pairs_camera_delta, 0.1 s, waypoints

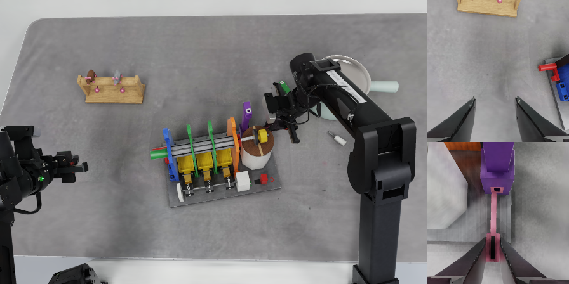R 151 -40 923, -44 45 78, -18 -89 42, 11. L -305 38 709, 13 -21 97, 99 -6 -14, 33. Camera 866, -3 -41 -91

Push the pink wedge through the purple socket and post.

R: position x=+1 y=-3 z=-2 rotation rx=+0.6 ry=+1.0 rz=+0.3 grip=-11 | L: position x=+0 y=+0 z=+0 rotation rx=-0.1 ry=+0.0 rz=-0.2 grip=+1
